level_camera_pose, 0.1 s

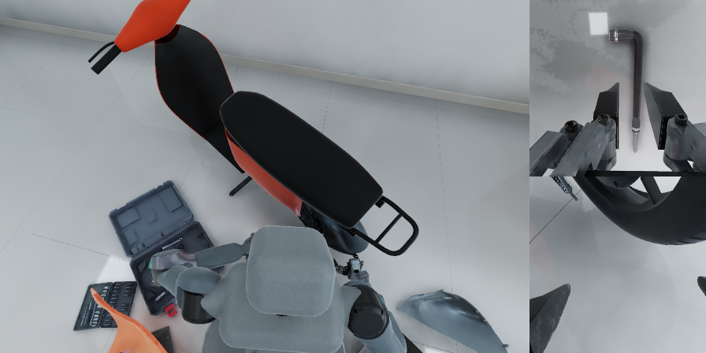R 404 1419 376, -14 59 80, 98 -1 18, 101. L -44 1455 346, 1 100 0, -97 1 26, 20. Camera 1515, 0 86 52, 100 0 0
R601855344486559580598499518101 L489864336501600500403501526020

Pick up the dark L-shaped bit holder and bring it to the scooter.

L488866337501600501404500526020
